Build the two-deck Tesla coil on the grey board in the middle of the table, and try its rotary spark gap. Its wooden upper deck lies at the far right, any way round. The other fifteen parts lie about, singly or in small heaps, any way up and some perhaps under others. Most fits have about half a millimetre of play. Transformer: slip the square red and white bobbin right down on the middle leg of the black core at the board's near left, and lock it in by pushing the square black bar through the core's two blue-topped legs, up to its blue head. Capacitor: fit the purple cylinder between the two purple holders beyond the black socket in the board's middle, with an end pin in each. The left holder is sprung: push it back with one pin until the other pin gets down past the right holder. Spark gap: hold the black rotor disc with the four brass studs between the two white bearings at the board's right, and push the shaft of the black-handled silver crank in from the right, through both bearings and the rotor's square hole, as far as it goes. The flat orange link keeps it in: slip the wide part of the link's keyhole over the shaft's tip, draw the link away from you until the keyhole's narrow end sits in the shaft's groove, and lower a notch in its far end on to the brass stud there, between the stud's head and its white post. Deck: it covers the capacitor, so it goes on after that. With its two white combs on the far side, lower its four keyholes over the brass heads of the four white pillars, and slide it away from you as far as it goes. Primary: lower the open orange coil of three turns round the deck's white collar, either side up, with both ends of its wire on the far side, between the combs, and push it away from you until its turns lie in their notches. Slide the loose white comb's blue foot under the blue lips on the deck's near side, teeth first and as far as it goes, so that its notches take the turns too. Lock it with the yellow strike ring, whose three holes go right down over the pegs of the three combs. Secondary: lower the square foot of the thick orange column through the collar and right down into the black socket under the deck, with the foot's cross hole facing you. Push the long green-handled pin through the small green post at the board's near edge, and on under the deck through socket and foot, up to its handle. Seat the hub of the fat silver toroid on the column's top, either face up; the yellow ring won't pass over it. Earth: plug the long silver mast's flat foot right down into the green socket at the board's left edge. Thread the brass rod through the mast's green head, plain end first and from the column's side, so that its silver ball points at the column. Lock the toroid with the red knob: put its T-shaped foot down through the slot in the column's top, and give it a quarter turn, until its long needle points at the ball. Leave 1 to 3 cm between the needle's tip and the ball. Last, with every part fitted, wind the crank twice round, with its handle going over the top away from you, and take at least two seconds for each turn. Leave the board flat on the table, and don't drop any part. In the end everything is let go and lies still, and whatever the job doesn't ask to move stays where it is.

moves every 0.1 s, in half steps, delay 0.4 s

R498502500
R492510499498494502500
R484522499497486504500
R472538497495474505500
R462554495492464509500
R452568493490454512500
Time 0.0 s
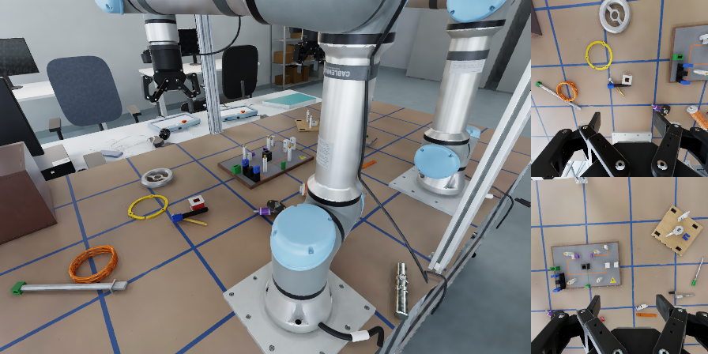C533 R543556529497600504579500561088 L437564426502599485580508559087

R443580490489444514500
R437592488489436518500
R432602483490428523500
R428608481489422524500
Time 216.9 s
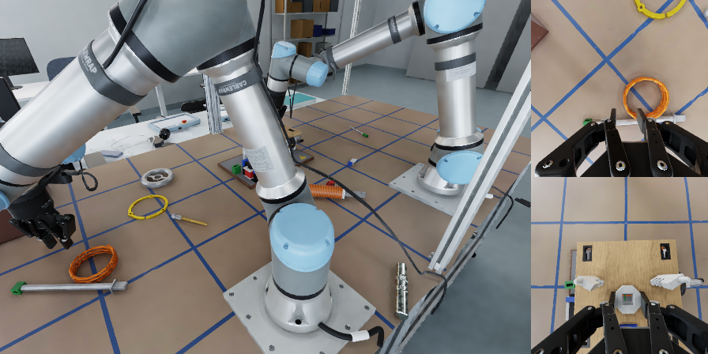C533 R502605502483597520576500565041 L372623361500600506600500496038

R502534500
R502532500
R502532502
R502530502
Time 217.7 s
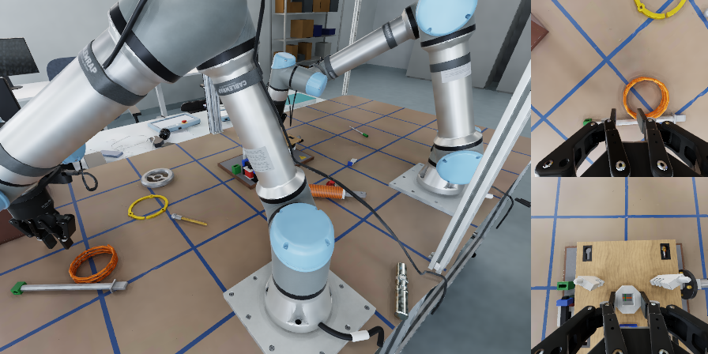C533 R502613502483597520576500565041 L372623361500600506600500496038

R502520500
R502520500
R502518500
R502516500
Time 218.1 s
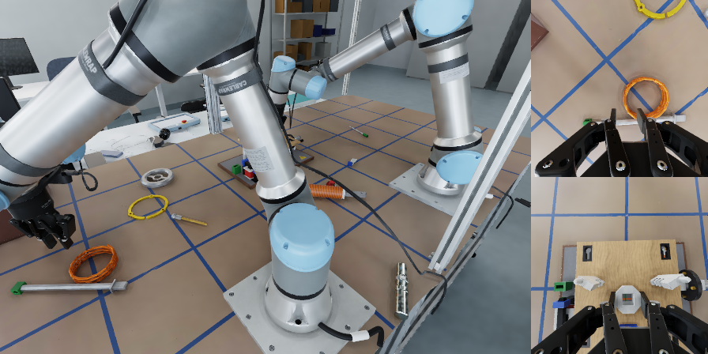C533 R502615502483597520576500565041 L372623361500600506600500496038

R502516500
R502514500
R502514500
R502514500
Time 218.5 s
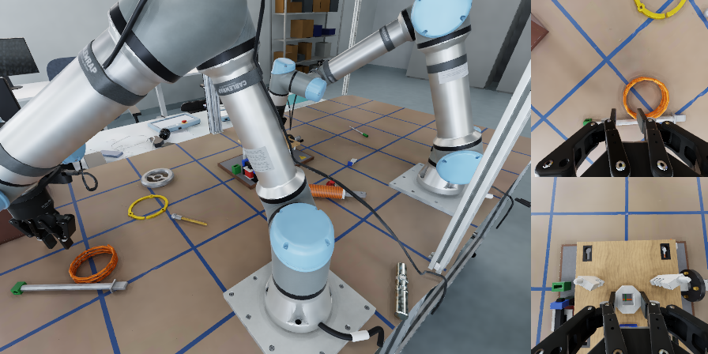C533 R502617502483597520576500565041 L372623361500600506600500496038

R502514500
R502512500
R502512500
R502512500
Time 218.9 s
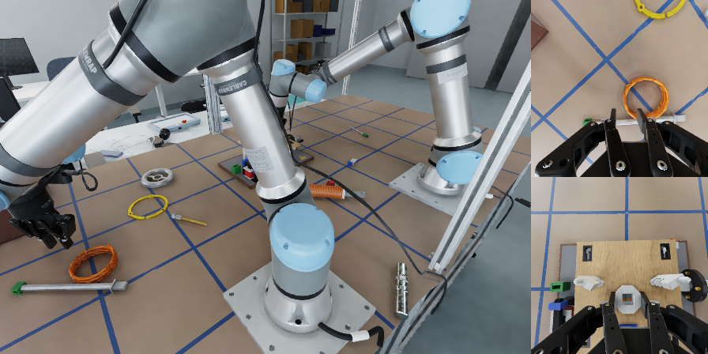C533 R502618502483597520576500565041 L372623361500600506600500496038

R502512500
R500512500
R500512500
R500512500
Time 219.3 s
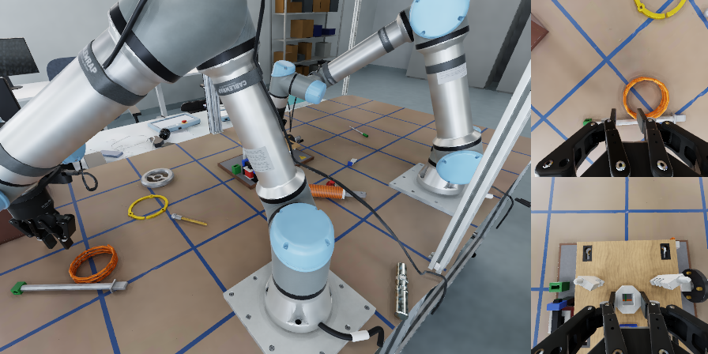C533 R502619502483597520576500565041 L372623361500600506600500496038

R502512500
R502512500
R502512500
R502510500
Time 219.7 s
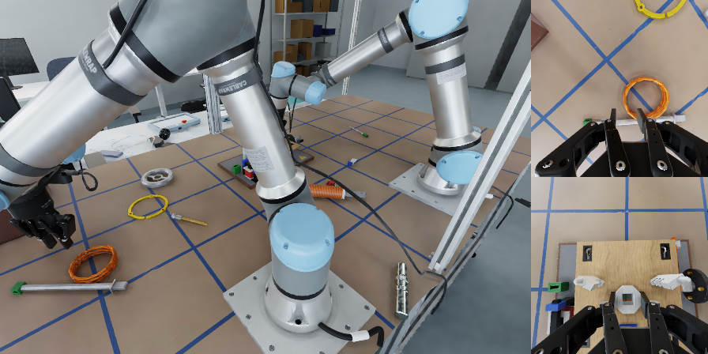C533 R502620502483597520576500565041 L372623361500600506600500496038

R502508500
R502508500
R502508500
R502508500
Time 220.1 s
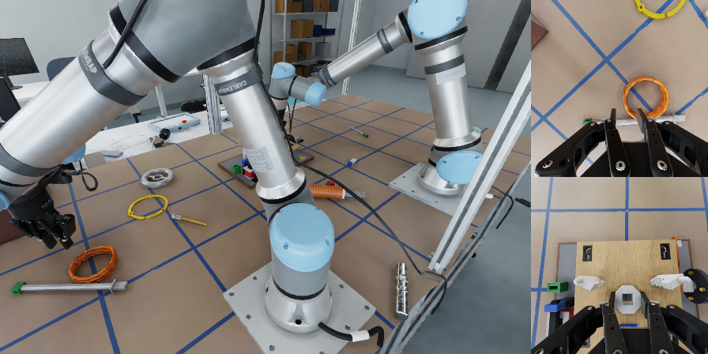C533 R502620502483597520576500565041 L372623361500600506600500496038

R502508500
R502506500
R502506500
R502506500
R502506500
R502506500
R502506500
R502506500
R502506498
R504506499
R504506499
R504506499
R502506500
R500504502
R500504502
R498502502
R498502500
R496500499
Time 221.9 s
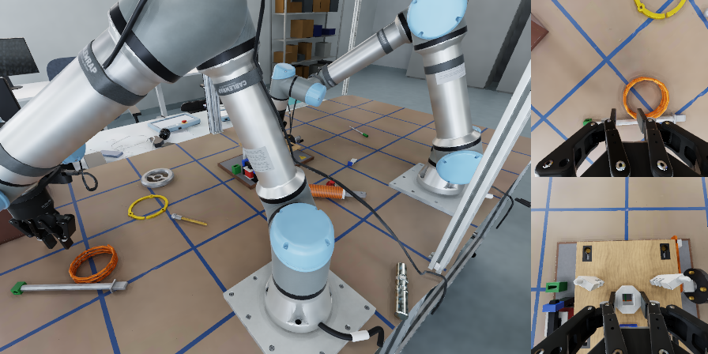C533 R503621502483597520576500565041 L372623361500600506600500496038

R498500498
hold
hold
R500498500
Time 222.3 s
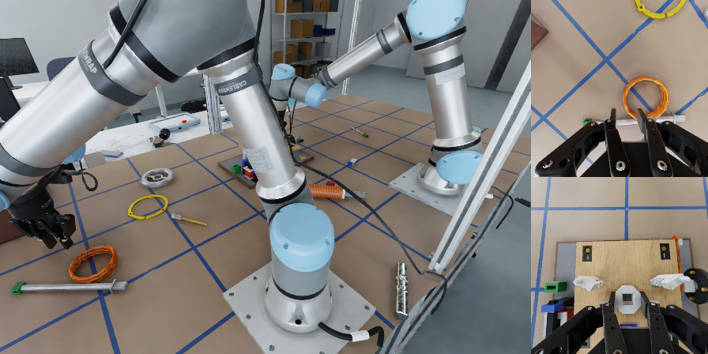C533 R502622502484597520576500565041 L372623361500600506600500496038

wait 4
R500500500
R500504500
R500506500
R500510500
R500512500
R500514500
R500512502
R497510504
R495508505
R495506507
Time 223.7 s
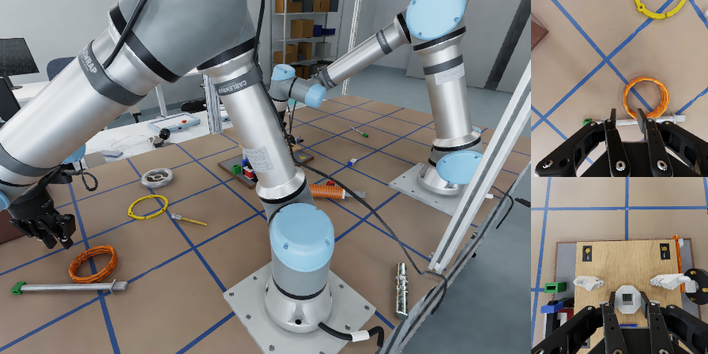C533 R502622502483597520576500565041 L372623361500600506600500496038

R495504507
R492502509
R495502507
R495502507
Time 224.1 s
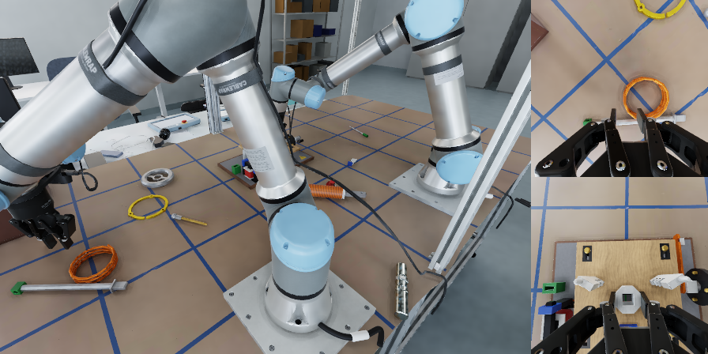C533 R502623502484597520576500565041 L372623361500600506600500496038

R495502507
R495502507
R495502507
R495502507
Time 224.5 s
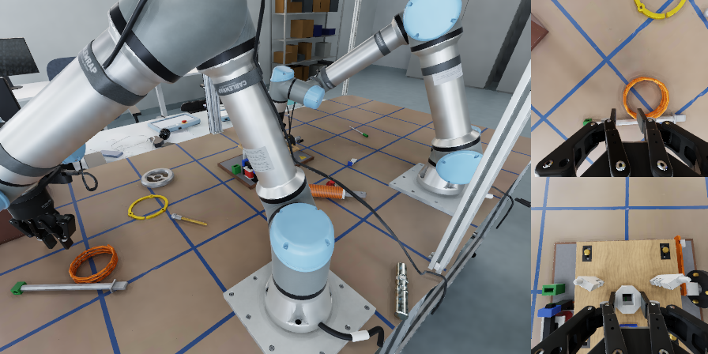C533 R502623503484597520576500565041 L372623361500600506600500496038

R495502507
R495502507
R495502507
R495502505
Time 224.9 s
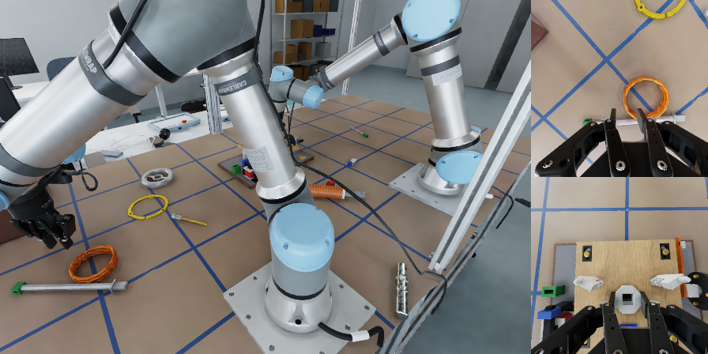C533 R501623504484597520576500565041 L372623361500600506600500496038

R497502506
R497502504
hold
hold
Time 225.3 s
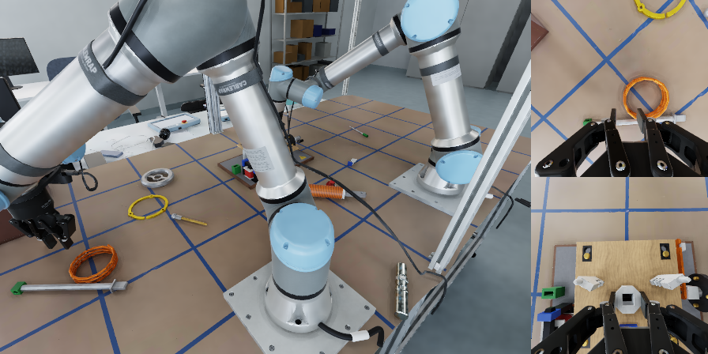C533 R501623504484597520576500565041 L372623361500600506600500496038

hold
hold
hold
hold
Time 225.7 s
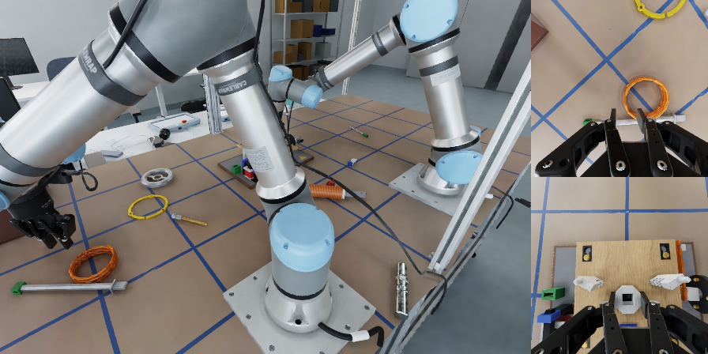C533 R500623505484597520576500565041 L372623361500600506600500496038

R500500500500500500514
R500500500500500500507
R500500500502500500507
R500500500502500500507
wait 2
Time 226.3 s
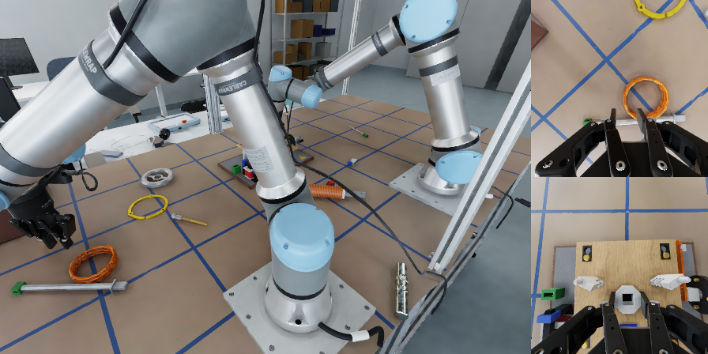C533 R500623505484597520576500565041 L372623361500600506600500496038

hold
hold
hold
hold
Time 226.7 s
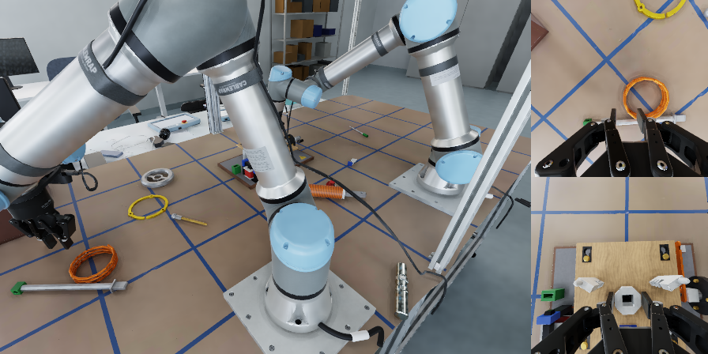C533 R500623505483597520576500565048 L372623361500600506600500496038

hold
hold
R502488498
R505476497
